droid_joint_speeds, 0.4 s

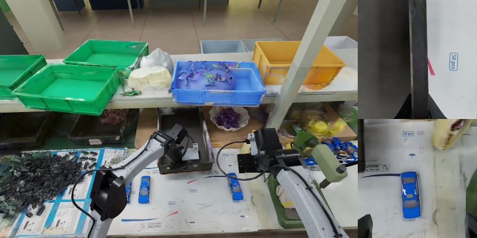R joints 4 73 74 -62 2 4, 306 -295 233, 49 0 -87, 0 -100 0, 85. L joints -38 129 118 -62 16 47, 372 -42 123, 6 -40 -91, -100 -5 -4, 10. Camera -80 -21 890, 70 0 -71, -3 -100 -3

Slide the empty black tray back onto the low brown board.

[0.00, 0.00, 0.00, 0.00, 0.00, 0.00, 0.13, 0.05, 0.13, 0.22, -0.10, 0.02, 0.06, 1.00]
